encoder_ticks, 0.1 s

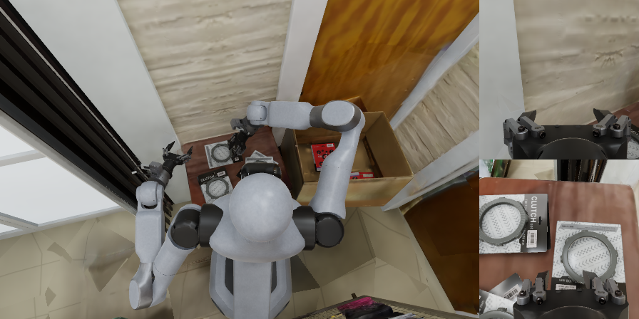R joints -126 -78 82 89 73 -17 -47, 421 105 62, -15 41 -90, 94 34 0, 54. L joints 100 -62 -72 -135 -42 35 21, 415 324 155, 92 -27 -29, -27 -96 3, 90. Camera -176 34 1165, 45 2 -89, 2 -100 -2
612,1163,2979,3057,2873,1851,1508,54,3185,1347,1227,510,1575,2448,2289,90

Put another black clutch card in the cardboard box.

596,1158,2998,3051,2862,1833,1510,55,3185,1347,1227,510,1575,2448,2289,90
